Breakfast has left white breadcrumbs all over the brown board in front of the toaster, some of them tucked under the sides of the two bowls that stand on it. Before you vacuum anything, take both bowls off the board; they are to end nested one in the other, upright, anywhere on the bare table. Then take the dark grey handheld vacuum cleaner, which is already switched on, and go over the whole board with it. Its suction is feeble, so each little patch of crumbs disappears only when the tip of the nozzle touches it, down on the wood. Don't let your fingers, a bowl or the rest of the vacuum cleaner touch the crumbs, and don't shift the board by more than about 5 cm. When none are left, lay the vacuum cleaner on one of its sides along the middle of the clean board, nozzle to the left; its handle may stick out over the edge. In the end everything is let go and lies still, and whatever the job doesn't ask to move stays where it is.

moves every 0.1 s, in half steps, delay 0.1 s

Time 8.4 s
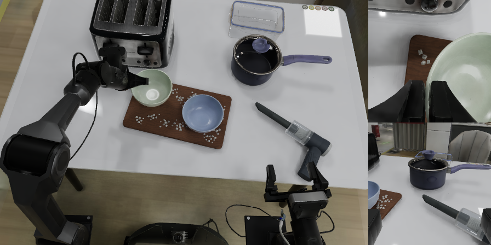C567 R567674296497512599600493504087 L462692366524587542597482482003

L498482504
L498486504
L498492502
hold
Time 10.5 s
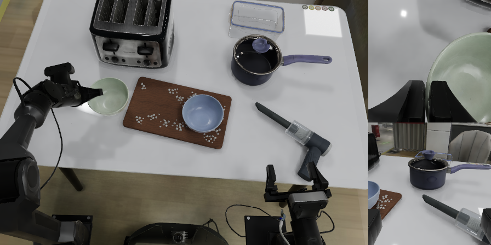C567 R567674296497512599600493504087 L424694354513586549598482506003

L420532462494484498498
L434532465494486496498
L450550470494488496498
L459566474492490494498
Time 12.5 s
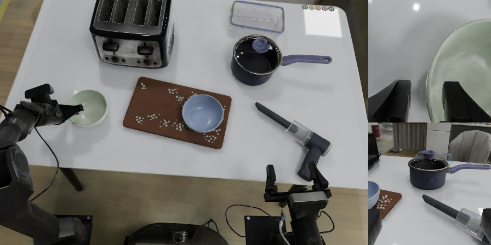C567 R567674296497512599600493504087 L411707346510589545597481517025

L494408510508502504510
L491416512508498504507
L491428512508498504500
L492452508506498504500
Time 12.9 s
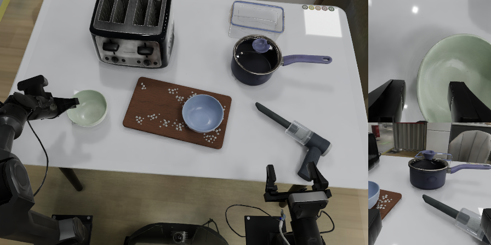C567 R567674296497512599600493504087 L410696347509588547597481515036

L494470506
L494482504
L494484504
L494484506
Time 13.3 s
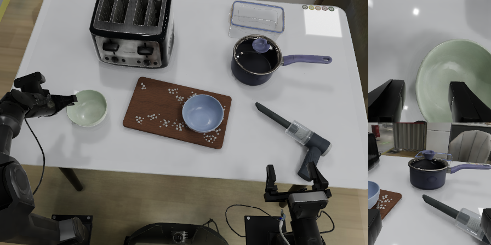C567 R567674296497512599600493504087 L410694347509587548597482516036

L494484506
L496486506
L496490504
L496494502
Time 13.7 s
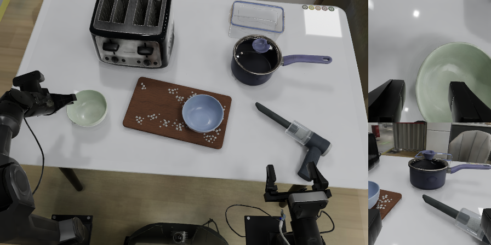C567 R567674296497512599600493504087 L410692348508587549597482515036

hold
hold
hold
L530498501500506500500
L560496499500514500500
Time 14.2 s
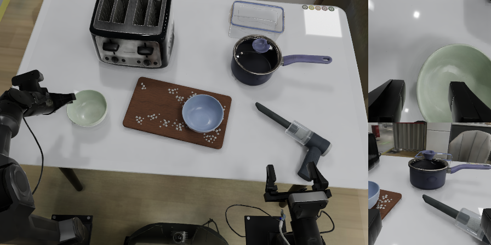C567 R567674296497512599600493504087 L410692348508587549597482516036

L586496500500518500500
L596500497500520498500
L596504493498520498500
L592506494500520500500
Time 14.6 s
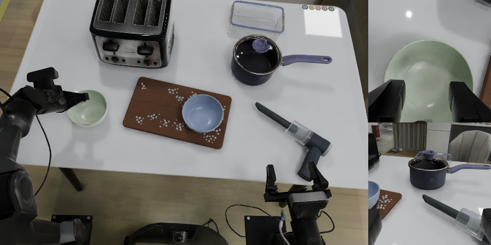C567 R567674296497512599600493504087 L424690349514586549598482505036

L592504496500520500500
L592504498500520500500
L592502498500518500500
L560502501502512502500
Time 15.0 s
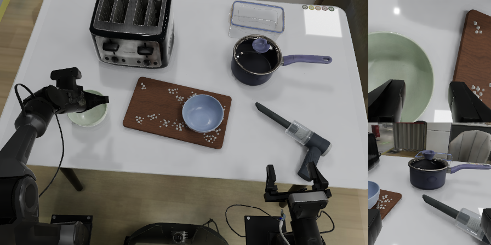C567 R567674296497512599600493504087 L439690347520587546598481493036

L560498503504512502505
L568494507506514502505
L584492508506518500500
L590494508504518500500
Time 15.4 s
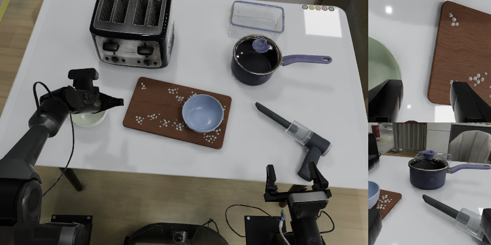C567 R567674296497512599600493504087 L449689347524586545597481485040

L590496508504518500500
L590500506502518502500
L560504505502512502500
L562504505502514502500
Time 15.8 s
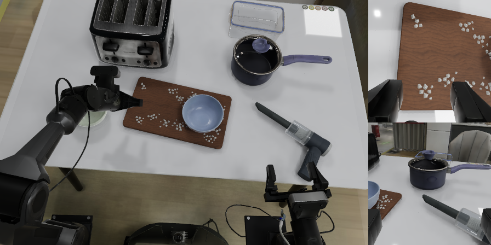C567 R567674296497512599600493504087 L463687347528586543595481475040

L572502504502516502500
L586500504502518500500
L592500502502520500500
L592500502502520500500
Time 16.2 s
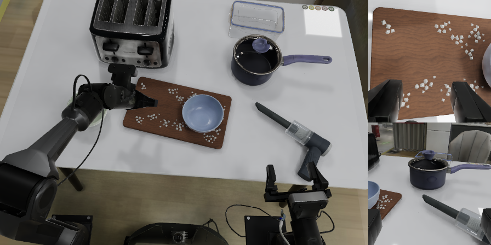C567 R567674296497512599600493504087 L475687348532585541592481467040

L590500502502520502505
L564500501502514502500
L556500499502512502500
L552498501502512500500
